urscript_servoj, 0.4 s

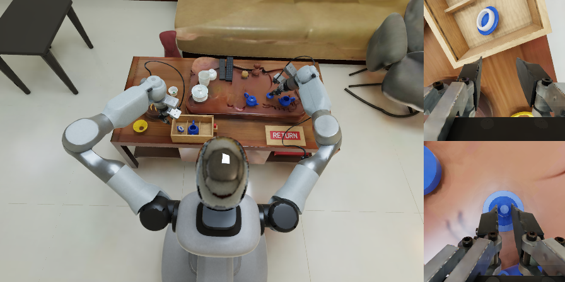R joints -137 -56 89 40 69 -33 -56, 743 -295 90, 34 35 -87, 71 -70 0, 13. L joints 108 43 -75 -93 -29 10 70, 509 262 122, 11 -5 -99, -92 38 -12, 34. Camera -157 22 1176, 47 1 -88, 4 -100 1
servoj([-2.3848, -0.9815, 1.5469, 0.6894, 1.1999, -0.5786, -0.9713]) # right
rq_move(218) # right
servoj([1.8813, 0.7521, -1.3172, -1.6190, -0.5127, 0.1736, 1.2197]) # left
rq_move(161) # left

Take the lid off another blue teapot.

servoj([-2.3856, -0.9973, 1.4770, 0.6886, 1.2786, -0.5428, -0.9433]) # right
rq_move(237) # right
